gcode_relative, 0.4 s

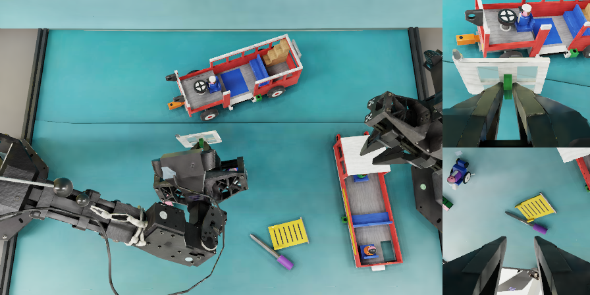R 27 -231 195, -11 46 -88, -41 -83 -38, 22. L 58 50 134, 88 1 -47, 10 -98 17, 6. Camera -149 8 809, 29 1 -96, 0 -100 -1

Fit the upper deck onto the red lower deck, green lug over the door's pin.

T1 G91 G1 X-12.4 Y-38.1 Z-26.5 A-10.5 B-5.7 C12.1 S22.4
T2 G91 G1 X0.0 Y0.0 Z0.0 A0.0 B0.0 C0.0 S0.0
